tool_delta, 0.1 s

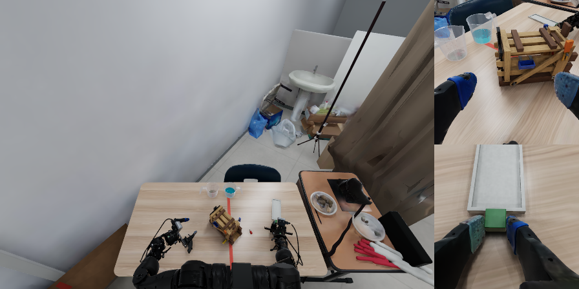R 398 1210 483, 19 51 84, 98 0 -22, 20. L -133 1035 395, 80 21 57, 58 0 -81, 76. Camera 1221, 0 71 71, 100 -1 0

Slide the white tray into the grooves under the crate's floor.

R515500482501499499480 L500500500500500500501
